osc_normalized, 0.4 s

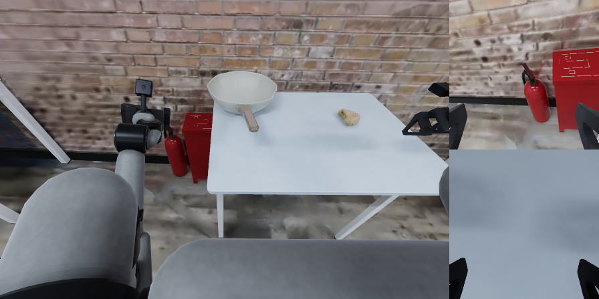R 510 -547 110, 47 5 -88, 11 -99 0, 89. L 581 310 124, 92 19 -35, 12 -97 -21, 89. Base. Camera 63 60 478, 70 0 -72, 1 -100 0

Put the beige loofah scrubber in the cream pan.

[0.000, 0.000, 0.000, 0.000, 0.000, 0.000, -0.98, 0.000, 0.000, 0.000, 0.000, 0.000, 0.000, -0.98, 0.116, 0.055, 0.000]
